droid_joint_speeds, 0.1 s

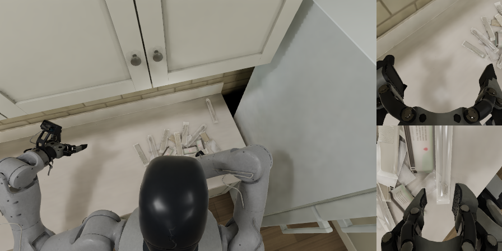R joints 51 -89 -43 -121 172 26 -49, 293 -69 51, 21 -19 -96, -72 -69 -2, 43. L joints 111 -31 -161 -116 -7 -18 -81, 354 460 309, 76 -29 -58, -34 -94 2, 121. Camera 22 -35 1120, 47 0 -88, 5 -100 2

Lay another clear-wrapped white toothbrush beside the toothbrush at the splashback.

[0.00, 0.00, -0.01, -0.01, -0.02, 0.00, 0.01, 0.64, 0.00, 0.00, 0.00, 0.00, 0.00, 0.00, 0.00, 0.00]
